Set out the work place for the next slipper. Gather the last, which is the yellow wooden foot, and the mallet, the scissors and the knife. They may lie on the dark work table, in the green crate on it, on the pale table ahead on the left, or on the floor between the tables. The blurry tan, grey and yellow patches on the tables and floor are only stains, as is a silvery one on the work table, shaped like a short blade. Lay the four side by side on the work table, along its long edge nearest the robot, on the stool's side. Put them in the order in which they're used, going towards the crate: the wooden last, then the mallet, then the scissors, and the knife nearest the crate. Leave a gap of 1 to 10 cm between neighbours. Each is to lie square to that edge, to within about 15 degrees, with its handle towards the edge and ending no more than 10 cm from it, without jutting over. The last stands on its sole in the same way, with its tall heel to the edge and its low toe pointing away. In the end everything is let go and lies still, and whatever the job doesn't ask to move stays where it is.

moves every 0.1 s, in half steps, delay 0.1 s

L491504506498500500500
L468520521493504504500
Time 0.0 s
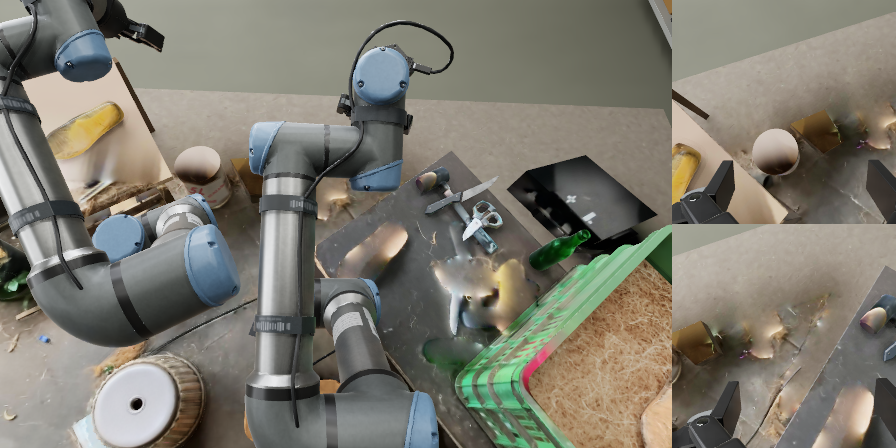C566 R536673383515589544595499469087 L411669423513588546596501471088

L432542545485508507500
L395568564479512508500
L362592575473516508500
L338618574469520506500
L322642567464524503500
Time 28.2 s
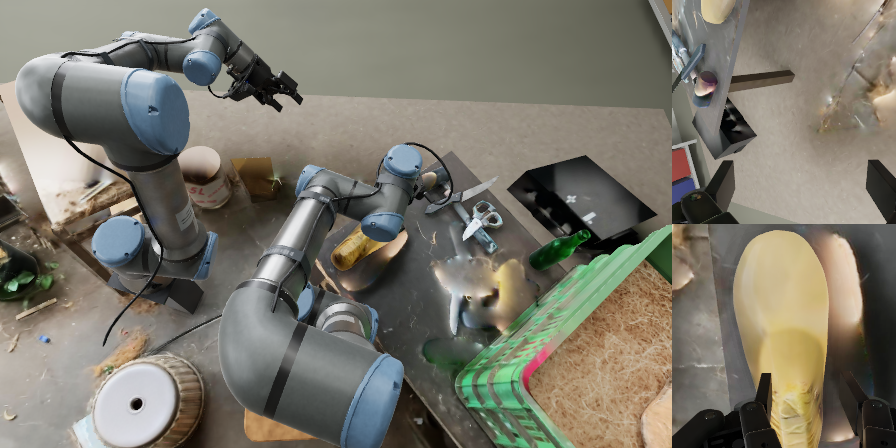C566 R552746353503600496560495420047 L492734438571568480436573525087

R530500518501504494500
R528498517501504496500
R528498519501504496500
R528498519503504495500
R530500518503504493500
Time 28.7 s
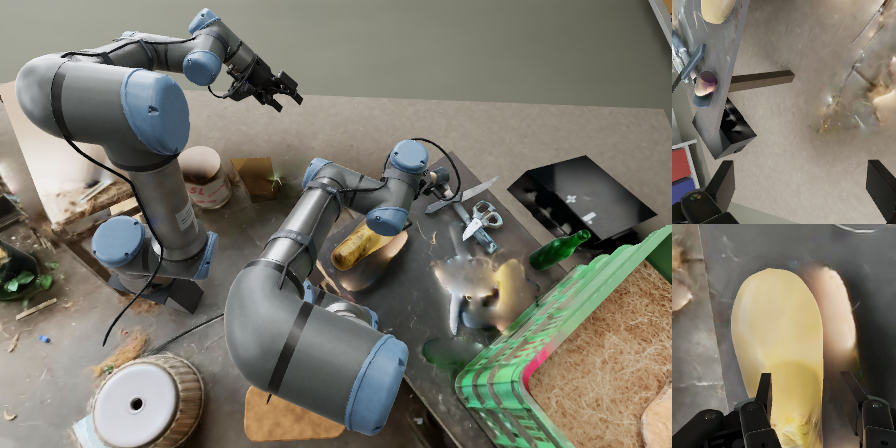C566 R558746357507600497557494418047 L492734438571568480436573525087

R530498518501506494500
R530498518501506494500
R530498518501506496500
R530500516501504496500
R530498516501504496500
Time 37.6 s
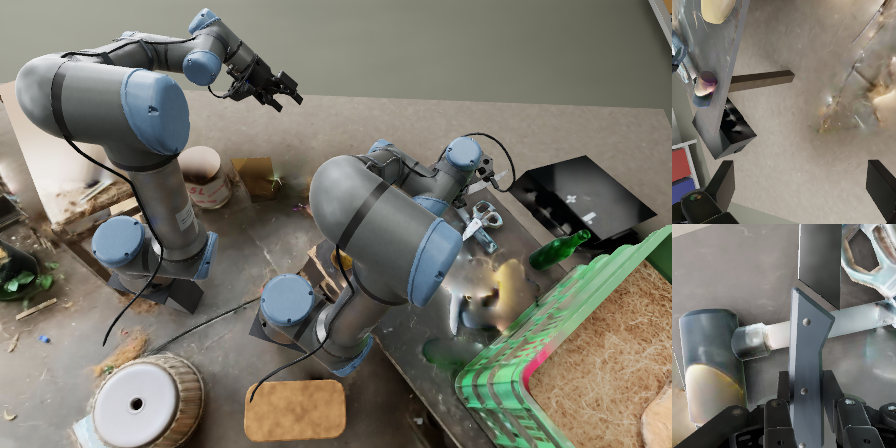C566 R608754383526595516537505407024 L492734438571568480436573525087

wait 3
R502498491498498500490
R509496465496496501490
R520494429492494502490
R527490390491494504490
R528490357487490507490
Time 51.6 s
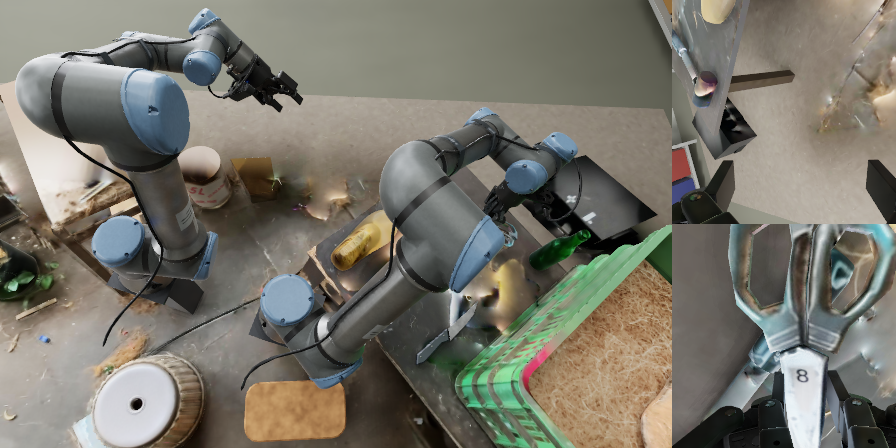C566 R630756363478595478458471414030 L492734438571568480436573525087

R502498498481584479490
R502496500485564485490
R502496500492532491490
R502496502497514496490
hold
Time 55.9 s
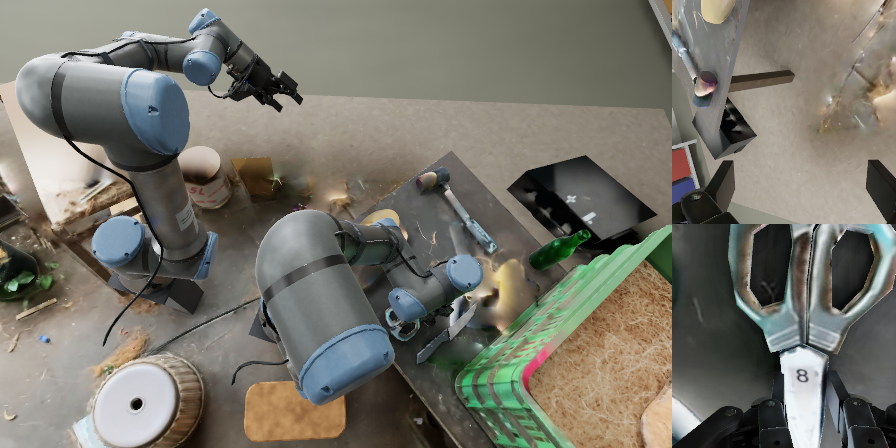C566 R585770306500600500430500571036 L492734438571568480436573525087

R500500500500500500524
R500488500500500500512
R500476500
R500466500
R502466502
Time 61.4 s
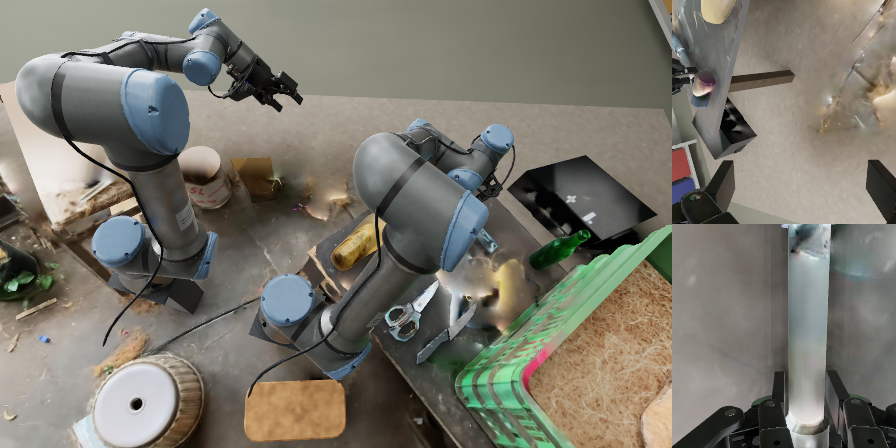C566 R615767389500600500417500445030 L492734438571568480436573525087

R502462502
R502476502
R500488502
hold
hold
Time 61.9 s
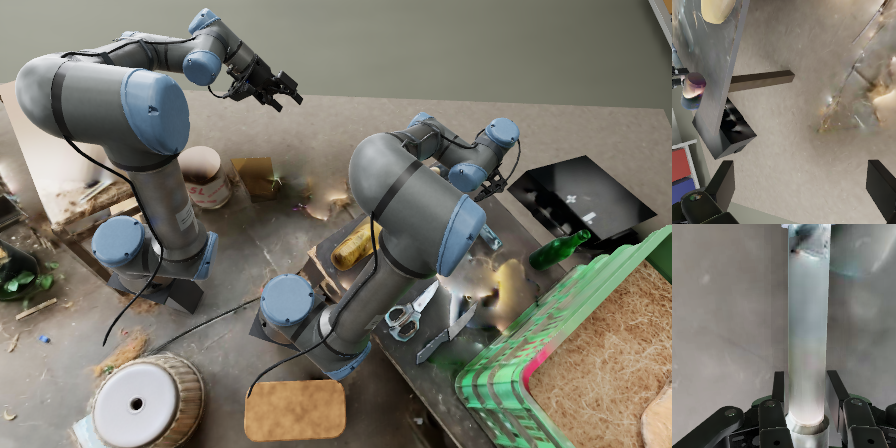C566 R616763390500600500417500445030 L492734438571568480436573525087

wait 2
R499498496500502500490
R496496489500508500490
R491494477500518500490
R486494464500528500490
R483492455500538500490
R477492446500546500490
R471492439500552500490
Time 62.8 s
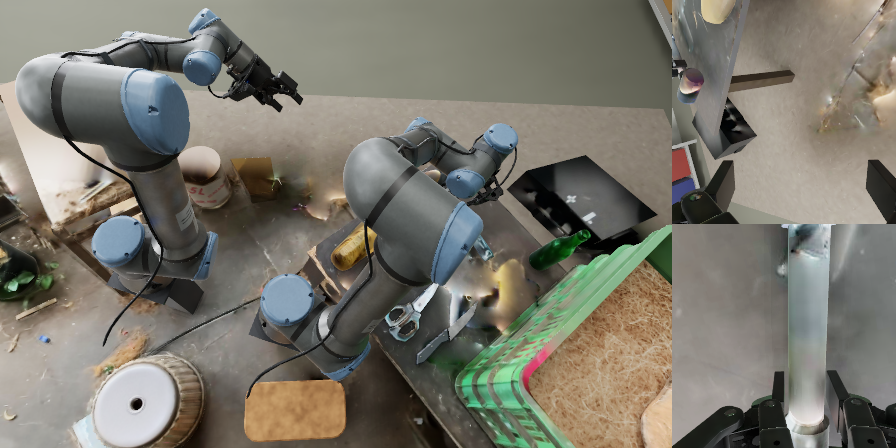C566 R612761382500600499406499465030 L492734438571568480436573525087

R467492431502558500490
R465494428502562500490
R462494424502564500490
R458498423500566500490
R455498421500566498490
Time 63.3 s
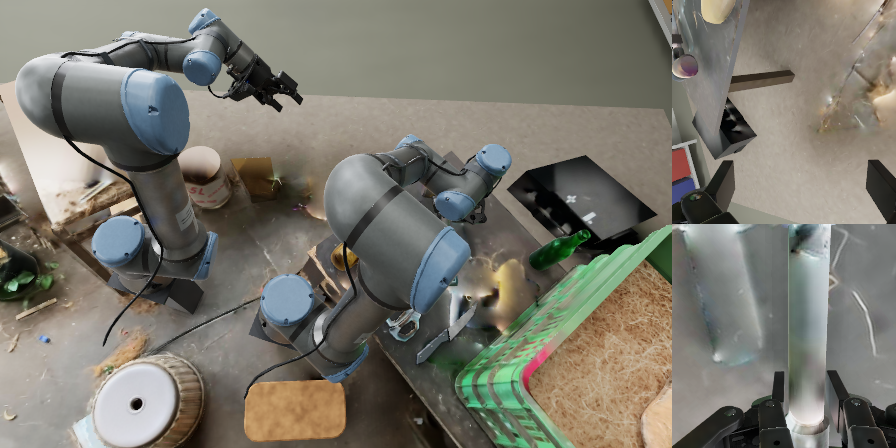C566 R603760366500600500401500512030 L492734438571568480436573525087

R456500423500566500490
R456502425500564500490
R457504429500560500490
R458506433500556498490
R463506440500550498490
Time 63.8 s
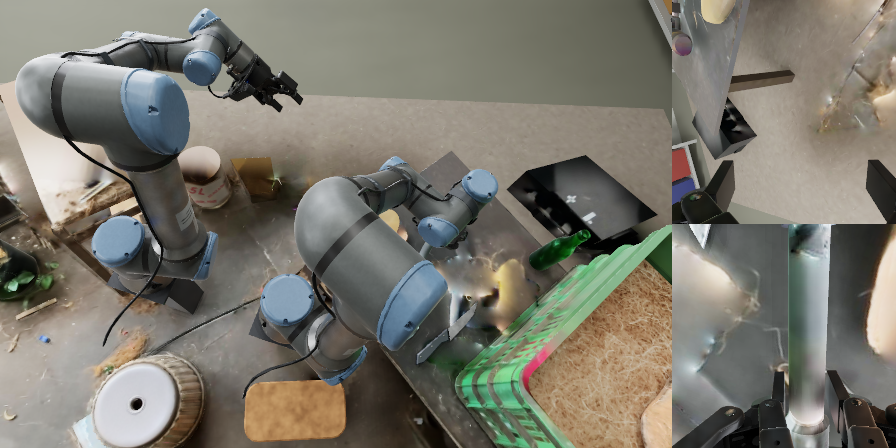C566 R593761349500600499418500557030 L492734438571568480436573525087

R467506450502544500490
R473506459502536500490
R479504470502528500490
R488504480500516500490
R494502491500508500490
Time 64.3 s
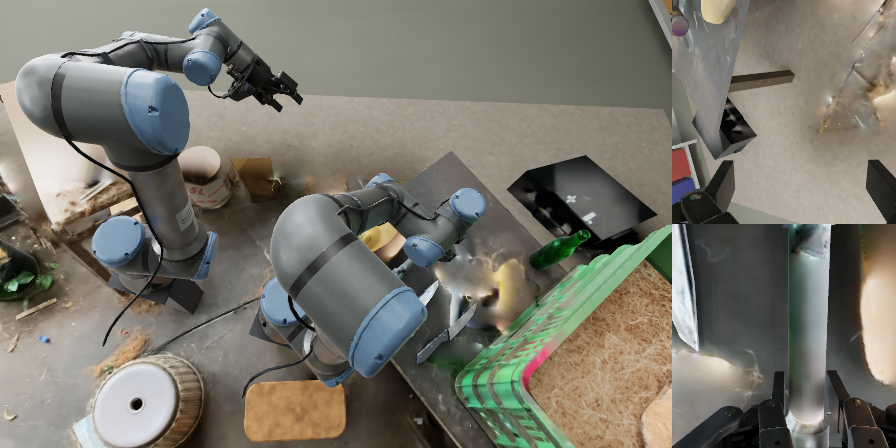C566 R587762340500600500436500577030 L492734438571568480436573525087

R500502498
hold
hold
hold
R502516502
R500544502
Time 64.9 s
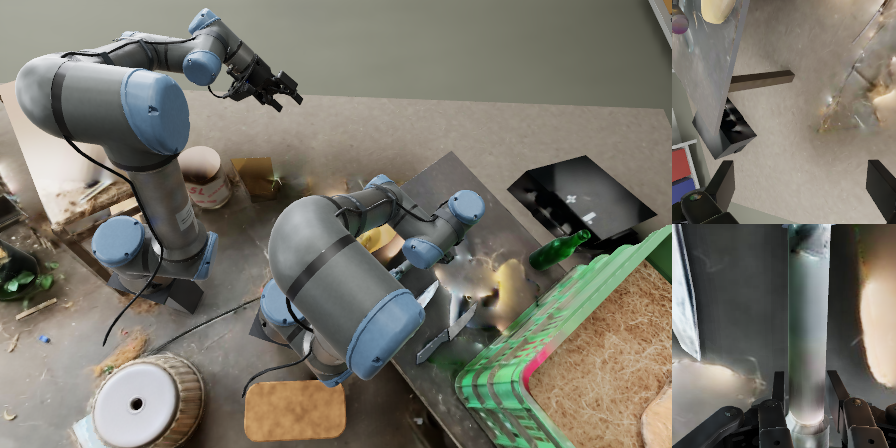C566 R587762340500600500437500577030 L492734438571568480436573525087

R498556498
R497538496
R500512498
hold
hold
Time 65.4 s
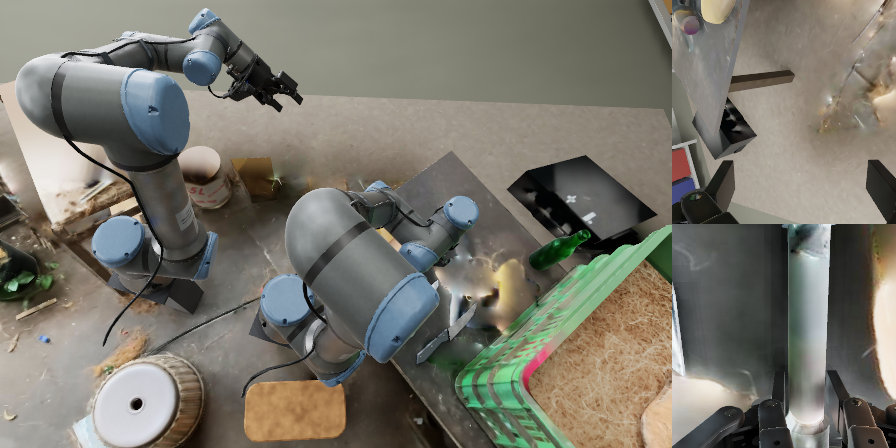C566 R587769340500600500437500577030 L492734438571568480436573525087

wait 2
R500500500500500500540
R500500500500500500540
R500500500500500500540
R500500500500500500540
R500488500500500500538
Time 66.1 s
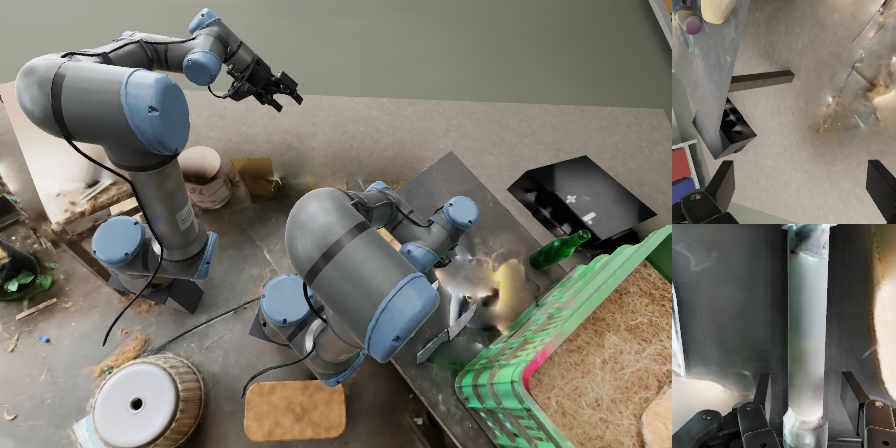C566 R587769340500600500437500577062 L492734438571568480436573525087

R500476500500500500525
R498466500500500500512
R498466498
R498466498
R498480498
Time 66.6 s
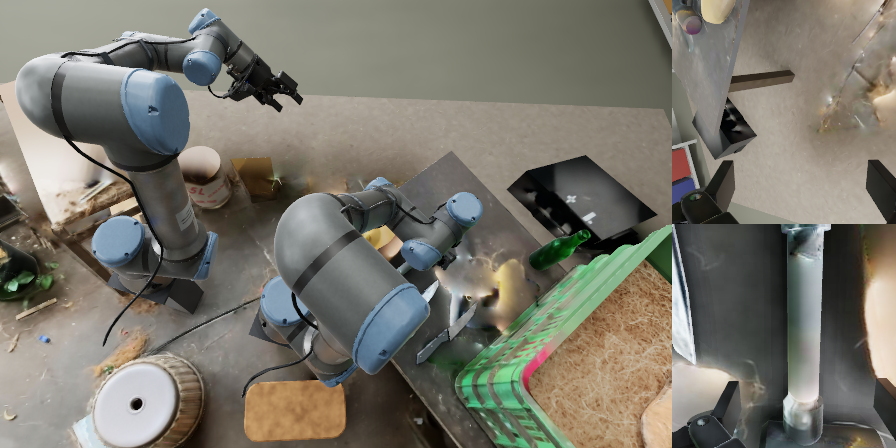C566 R587763340500600500437500577087 L492734438571568480436573525087

R498492500
hold
hold
R500486502
R507446507
R510390510
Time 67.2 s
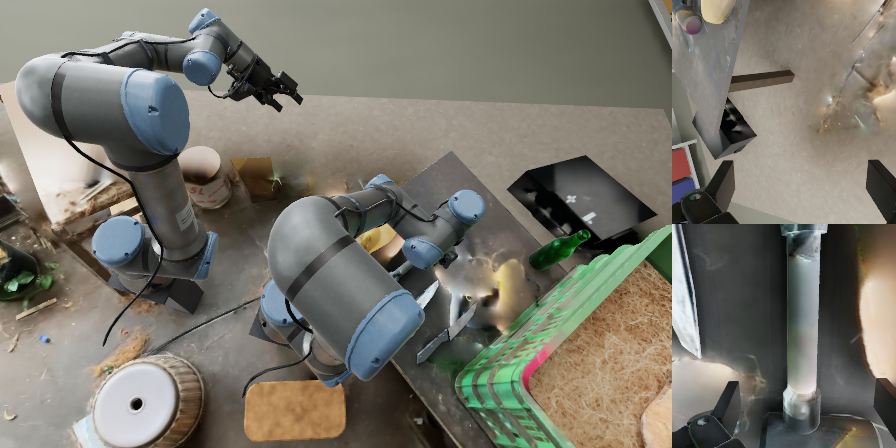C566 R587759341500600500437500577087 L492734438571568480436573525087

R508344509
R498328498
R490342490
R487388488
R490448492
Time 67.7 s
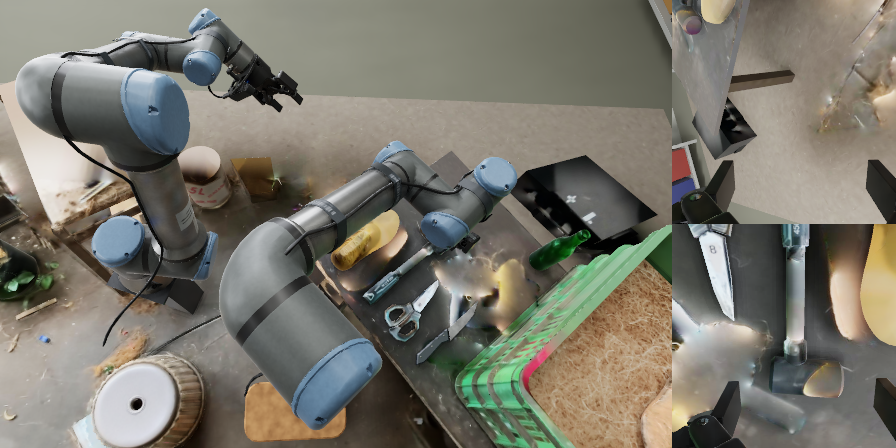C566 R587726340500600500437500577087 L492734438571568480436573525087

R495486497
hold
hold
hold
hold
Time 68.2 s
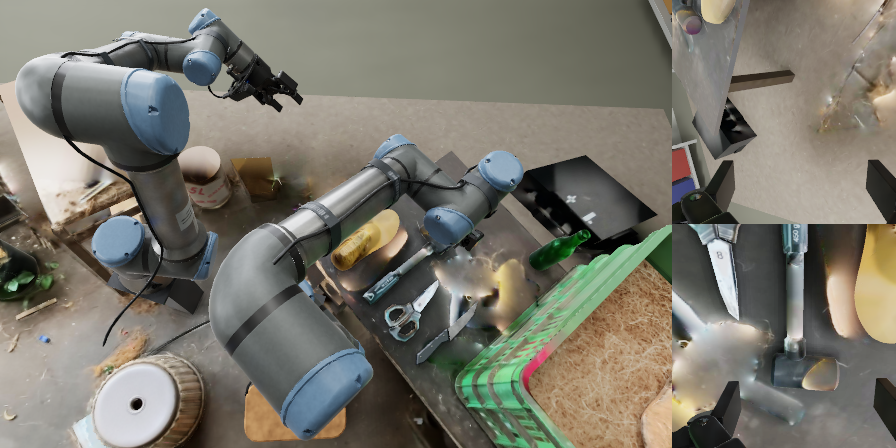C566 R587724340500600500437500577087 L492734438571568480436573525087

hold
hold
hold
hold
hold
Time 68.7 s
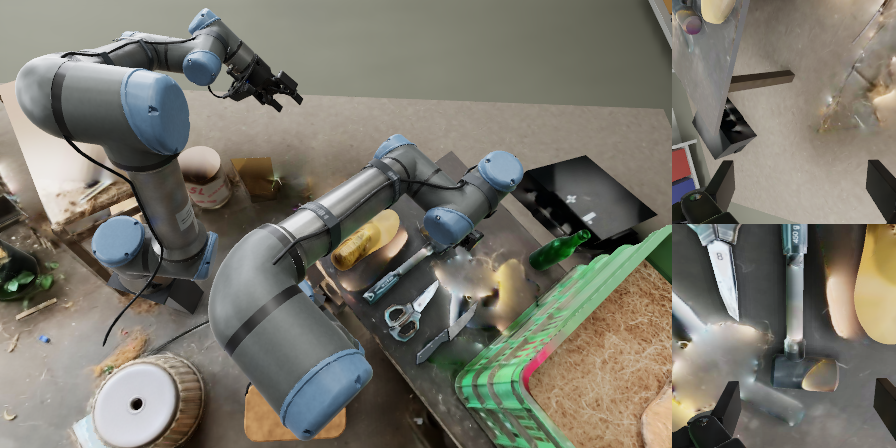C566 R587724340500600500437500577087 L492734438571568480436573525087

hold
hold
hold
hold
hold
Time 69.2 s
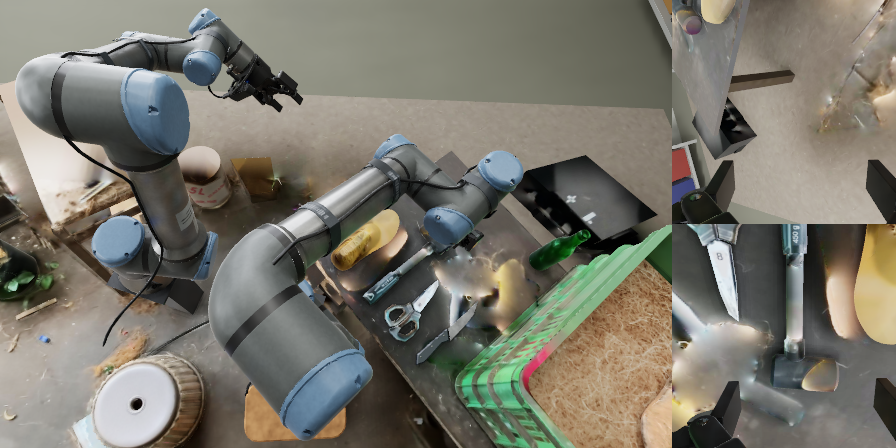C566 R587724340500600500437500577087 L492734438571568480436573525087

done
